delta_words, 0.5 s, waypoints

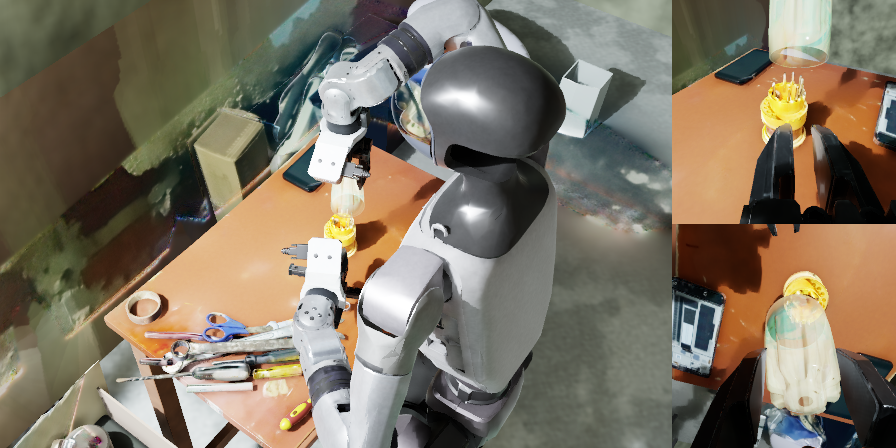R 8 892 866, 3 100 -2, -94 4 34, 41. L -6 965 788, 21 21 96, 98 -1 -21, 12. Camera 1049, -1 75 66, 100 1 0

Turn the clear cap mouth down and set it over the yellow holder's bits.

R left 2 down 7 away 3 tipaway 1 tipleft 1 close 16 L tipaway 0 close 1
